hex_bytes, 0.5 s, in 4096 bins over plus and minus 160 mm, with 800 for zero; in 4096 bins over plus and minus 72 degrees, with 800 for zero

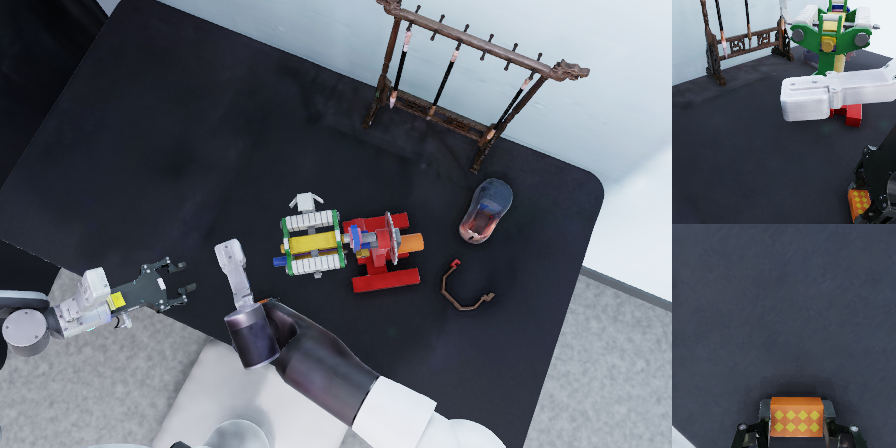R -151 1002 74, -10 96 24, 93 0 38, 40. L -283 915 122, 80 45 40, 45 0 -89, 36. Camera 1029, 0 97 24, 100 0 0

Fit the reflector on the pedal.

8118925AB7E9A548A0FFF80080080080080080073A
